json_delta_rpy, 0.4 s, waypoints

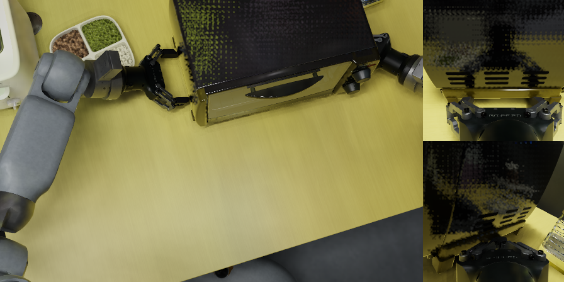R 659 -217 7, 54 78 -31, 84 -45 31, 0. L 540 102 6, 26 -80 -54, -95 -30 0, 100. Camera 148 35 1146, 21 1 -98, 6 -100 0

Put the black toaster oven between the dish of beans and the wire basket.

{"right": {"position": {"x": -10.2, "y": -18.7, "z": 2.4}, "rotation": {"roll": -0.4, "pitch": 0.5, "yaw": 0.0}}, "left": {"position": {"x": -5.6, "y": 16.1, "z": 8.3}, "rotation": {"roll": 3.3, "pitch": 0.4, "yaw": 0.8}}}
